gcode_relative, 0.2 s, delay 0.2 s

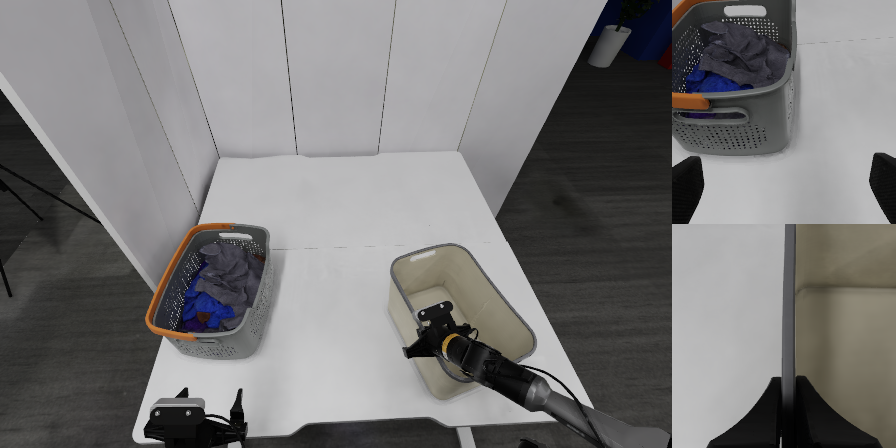R 274 -159 196, 61 18 -77, 30 -95 2, 6. L 124 295 288, 87 -4 -50, -6 -100 -4, 95. Camera -73 72 968, 68 -3 -73, -5 -100 0

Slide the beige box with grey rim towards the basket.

T1 G91 G1 X4.5 Y9.0 Z-1.3 A-0.2 B0.3 C2.0 S0.0
T2 G91 G1 X24.6 Y1.7 Z15.7 A-0.2 B0.7 C0.2 S87.8
